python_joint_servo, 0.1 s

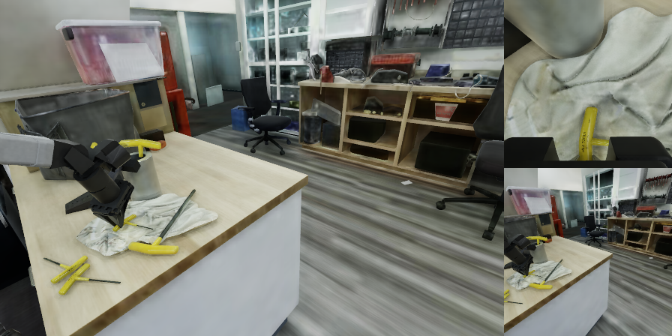R joints -9 135 108 -41 -15 -19, 503 -45 30, 40 21 -89, 25 -96 -11, 13. Camera 186 -645 442, 80 41 -44, 43 -90 -7
arm.servo_j([-0.151, 2.354, 1.889, -0.723, -0.267, -0.324])
arm.gripper.move(0.013)

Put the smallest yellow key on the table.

arm.servo_j([-0.143, 2.243, 1.860, -0.720, -0.259, -0.309])
arm.gripper.move(0.000)
